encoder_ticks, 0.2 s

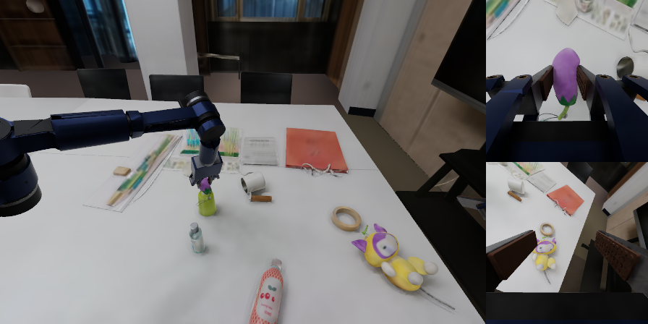R joints 63 -89 -160 86 99 -28, 333 -467 376, 78 -1 -63, 32 -86 41, 75. L joints -5 86 -44 106 -75 97, 623 120 143, 44 19 -88, 38 -92 0, 32. Torso joints 35. Base. Camera 19 2 688, 80 -2 -60, -3 -100 0
2763,1034,223,3022,3174,1731,75,1990,3025,1543,3249,1196,3150,32,35,0,0,2048

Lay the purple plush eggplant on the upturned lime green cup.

2763,1034,223,3022,3174,1731,75,1991,3024,1551,3246,1198,3158,27,35,0,0,2049
